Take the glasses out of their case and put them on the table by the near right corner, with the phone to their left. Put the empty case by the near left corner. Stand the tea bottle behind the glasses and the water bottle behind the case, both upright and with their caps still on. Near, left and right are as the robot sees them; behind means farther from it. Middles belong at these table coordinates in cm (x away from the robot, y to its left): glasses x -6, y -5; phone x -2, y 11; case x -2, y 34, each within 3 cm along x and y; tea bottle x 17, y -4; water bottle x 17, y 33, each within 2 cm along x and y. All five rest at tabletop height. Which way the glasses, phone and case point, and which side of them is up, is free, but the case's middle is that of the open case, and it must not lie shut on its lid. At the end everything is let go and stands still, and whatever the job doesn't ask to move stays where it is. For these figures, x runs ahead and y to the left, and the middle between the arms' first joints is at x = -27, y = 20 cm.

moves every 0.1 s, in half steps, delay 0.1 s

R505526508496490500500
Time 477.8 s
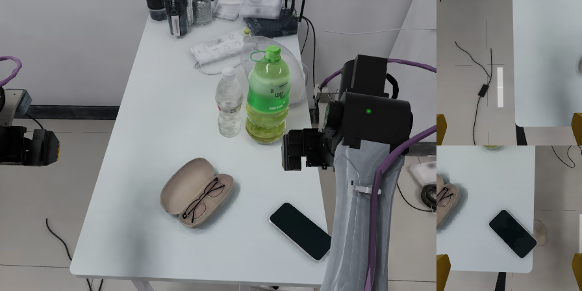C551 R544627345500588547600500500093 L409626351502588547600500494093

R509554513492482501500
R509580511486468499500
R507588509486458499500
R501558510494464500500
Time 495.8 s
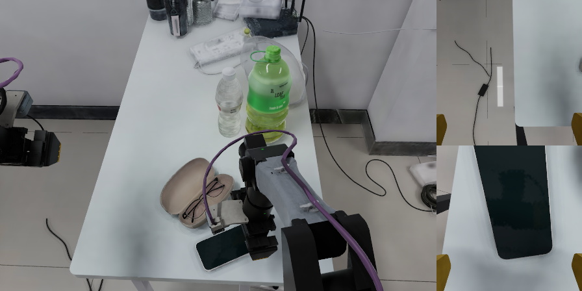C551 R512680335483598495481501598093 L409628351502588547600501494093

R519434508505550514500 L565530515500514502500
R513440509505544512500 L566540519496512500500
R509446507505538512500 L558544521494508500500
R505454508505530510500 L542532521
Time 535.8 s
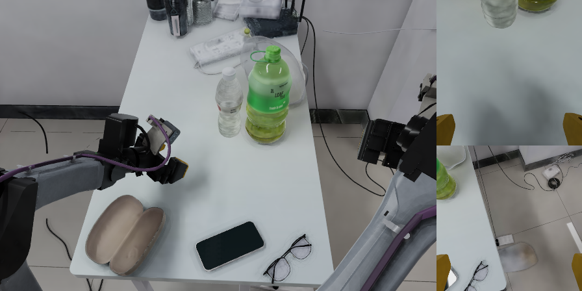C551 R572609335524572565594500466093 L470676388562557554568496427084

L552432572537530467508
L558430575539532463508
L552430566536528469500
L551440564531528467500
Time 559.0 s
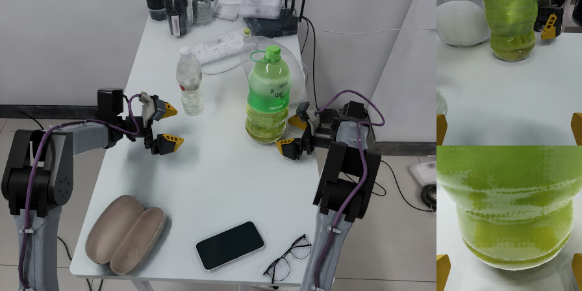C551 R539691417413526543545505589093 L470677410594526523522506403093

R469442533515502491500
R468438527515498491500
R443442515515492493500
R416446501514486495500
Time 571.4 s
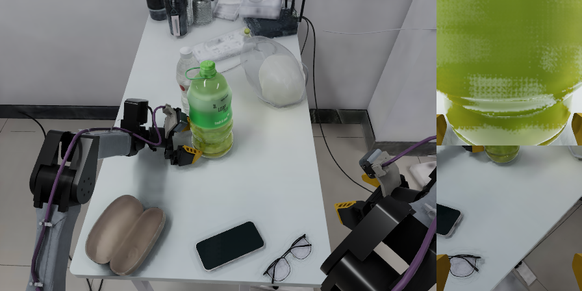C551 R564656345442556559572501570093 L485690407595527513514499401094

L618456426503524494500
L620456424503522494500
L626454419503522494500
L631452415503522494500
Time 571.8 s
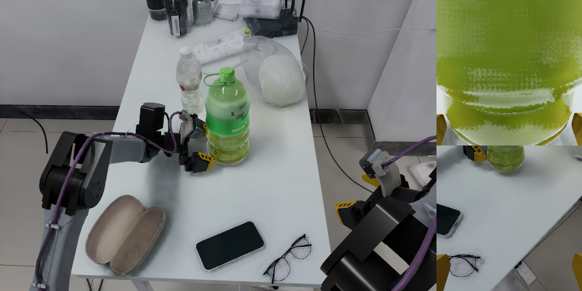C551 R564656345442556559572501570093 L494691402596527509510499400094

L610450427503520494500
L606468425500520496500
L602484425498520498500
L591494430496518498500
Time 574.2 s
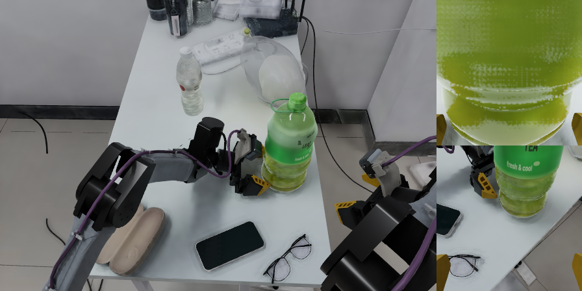C551 R564656345442556559572501570093 L528690381596528493494495400094

L509470509507502493500
L511470509508502495500
L511470511508500495500
L511470511508500495500
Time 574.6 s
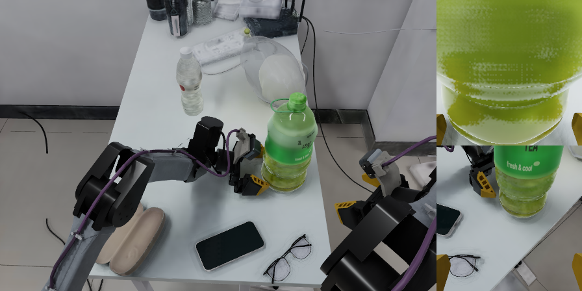C551 R564656345442556559572501570093 L528690381596528492493494400094

L511470511508500495500
L511470511508500495500
L511470511510500495500
L511470511510500495500
L511470511508500495500
L511470511508500495500
L511470511510500495500
L511470511510500495500
L483442513511500493500
L455412516515500491500
L434400524521496488500
L424382532529492484500
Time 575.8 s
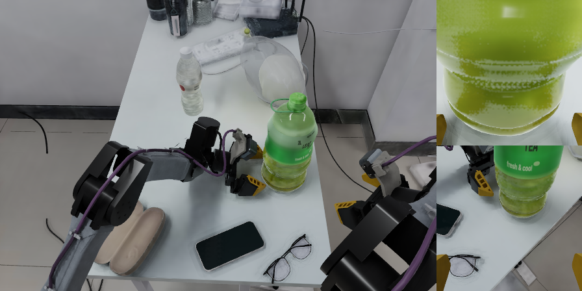C551 R564656345442556559572501570093 L522690382596528492494491401094

L431368540536490479500
L437376543535486481500
L438386547533480481500
L436394551529474484500
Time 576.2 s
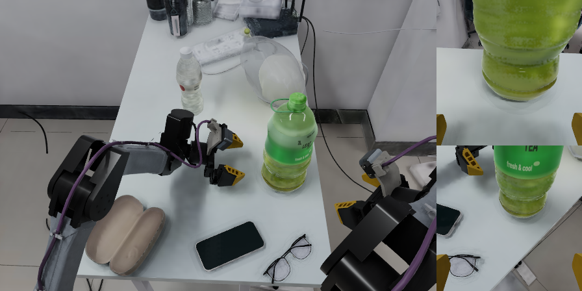C551 R564656345442556559572501570093 L509683387597524500501497400094

L457402544527478486500
L458398550525472486500
L453396556525468486500
L441394563525462486500
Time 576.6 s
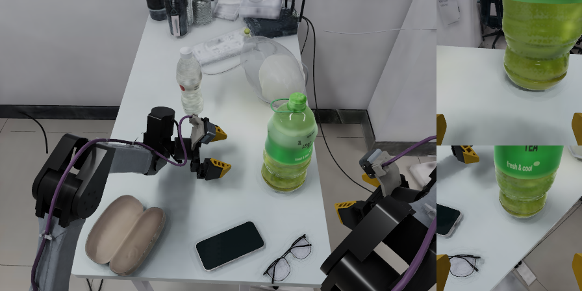C551 R564656345442556559572501570093 L501680391597522510511497401094

L432390576525456486500
L428388578527454486500
L436388572527456486500
L436390572525456486500
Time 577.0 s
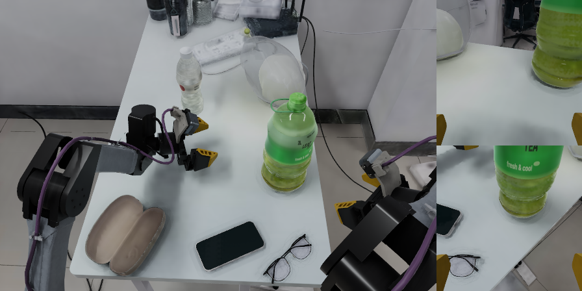C551 R564656345442556559572501570093 L489677399594519527528498404094

L432390574525454486500
L434390570525456486500
L434396578525454488500
L435400584525454488500
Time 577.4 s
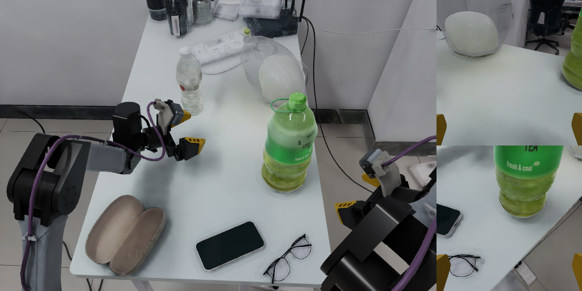C551 R564656345442556559572501570093 L480674408588517543544497410094

L437404588525454488500
L436404594525452488500
L438404594525454490500
L443412587523456490500
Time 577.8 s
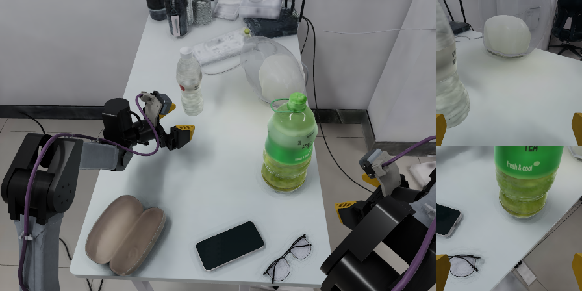C551 R564656345442556559572501570093 L472670417580515559559498420094

L454426572521464492500
L467448565515470493500
L479460560512474495500
L485464555510476495500
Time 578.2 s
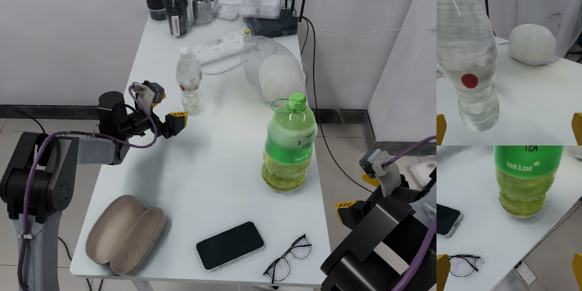C551 R564656345442556559572501570093 L467669424573513567567498426094

L486464549508478497500
L488466545506480498500
L489466541506482498500
L491466539508482497500
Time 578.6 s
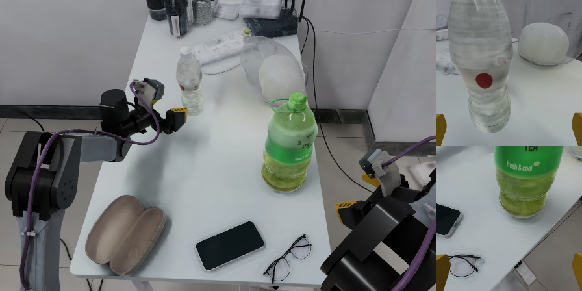C551 R564656345442556559572501570093 L467669427571514569570497429094

L493466539510482497500
L493464541510482495500
L495460537512486495500
L497458530512488495500
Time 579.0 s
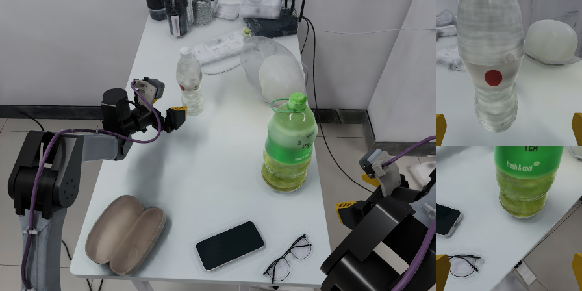C551 R564656345442556559572501570093 L466671430568516572573496432094

L498454524512488497500
L498454522512488497500
L498454522512488497500
L498452522514490497500
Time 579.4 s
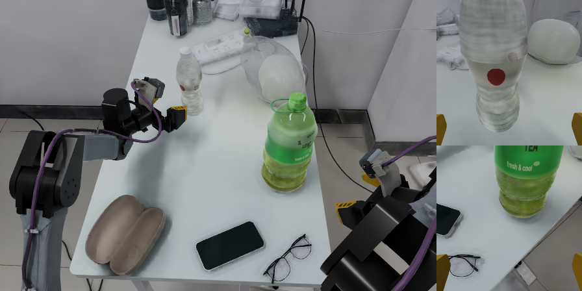C551 R564656345442556559572501570093 L466672430568516572573496432094

L498452522514490497500
L498452522514490497500
L498452522514490497500
L498452522514490497500
L498452522514490497500
L498452522514490497500
L498452522514490497500
L500456520512490497500
L501466512510494497500
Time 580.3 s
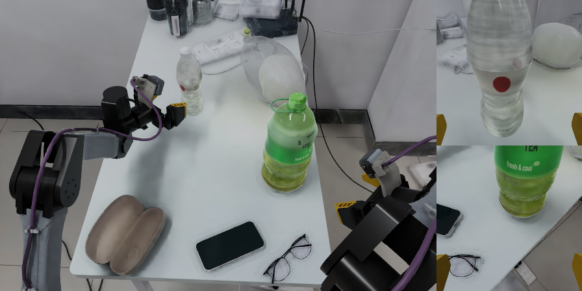C551 R564656345442556559572501570093 L465669433565514574575497434094

L499476506508496497500
L500480504506498498500
L502480504506498498500
L502480502506498500500
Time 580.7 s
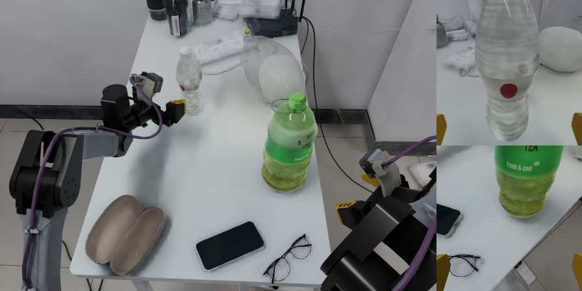C551 R564656345442556559572501570093 L464668433564514575576497435094

L502480502508500499500
L502480502508500499500
L504480502508500499500
L504480502508500499500
L504480502508500499500
L504480502508500499500
L502480502508500499500
L520488522504500500500
L536498541500500500500
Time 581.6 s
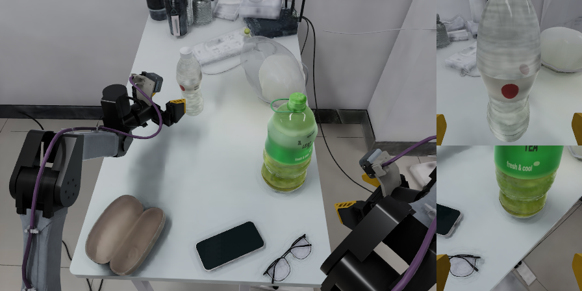C551 R564656345442556559572501570093 L464667434564512576577497436094

L551506556
L552530550490500501500
L546544540486500503500
L526544524484498503500
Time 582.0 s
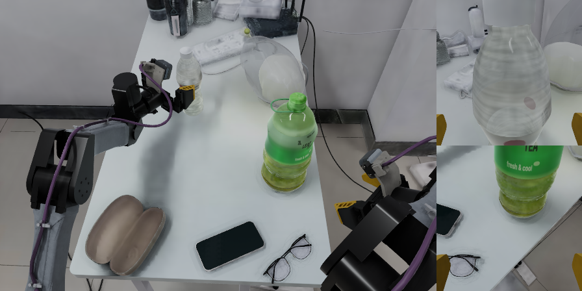C551 R564656345442556559572501570093 L472663443565507576576501435094

L518536521486498503500
L518528519488498503500
L520524520492500501500
L521528516490500501500
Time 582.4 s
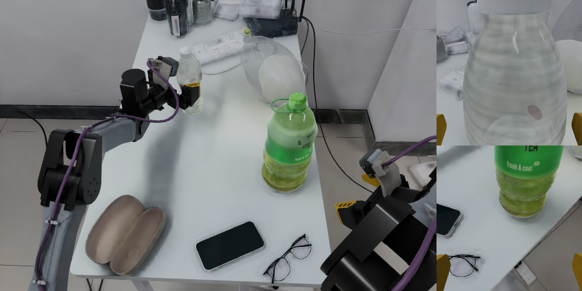C551 R564656345442556559572501570093 L475665448564509577577500436094

L521532512490500501500
L519532510488500503500
L517528509490500503500
L512522505492500501491
